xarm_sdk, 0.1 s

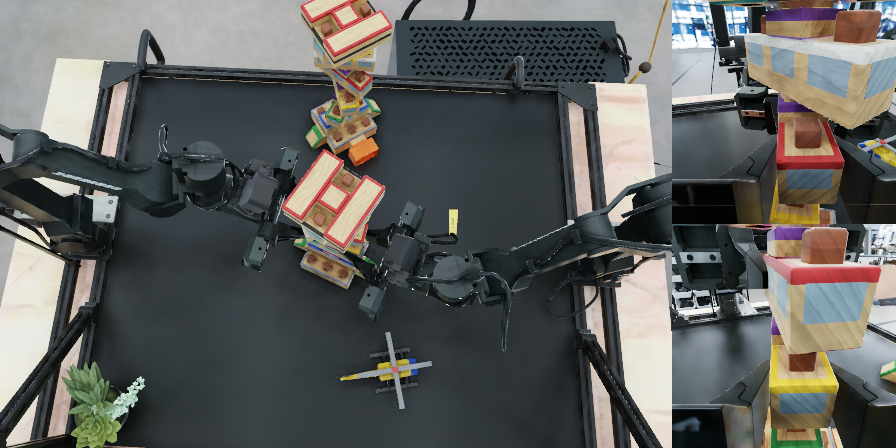R -15 -22 144, 39 91 -14, 92 -39 0, 31. L 1 28 193, -22 -97 -13, -97 23 -1, 31. Camera -223 -13 959, 28 2 -96, 5 -100 0
right.set_servo_cartesian([-14.8, -21.7, 143.6, 179.9, -82.0, 67.2])
right.set_gripper_position(333)
left.set_servo_cartesian([0.7, 27.6, 193.2, -177.4, -82.4, -105.7])
left.set_gripper_position(332)

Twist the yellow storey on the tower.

right.set_servo_cartesian([-14.8, -21.7, 143.6, 180.8, -81.9, 66.3])
right.set_gripper_position(0)
left.set_servo_cartesian([-3.5, 28.5, 193.0, -181.6, -82.2, -91.9])
left.set_gripper_position(0)
